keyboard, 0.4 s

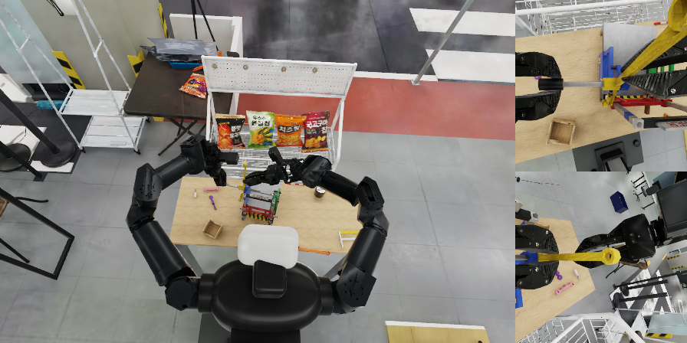R -27 1143 643, -87 48 5, 22 30 93, 10. L -129 1187 652, 24 97 -10, -22 -5 -97, 18. Camera 1408, 2 85 52, 100 -3 0

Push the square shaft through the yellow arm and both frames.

R> x10 L> d11 s2 x18
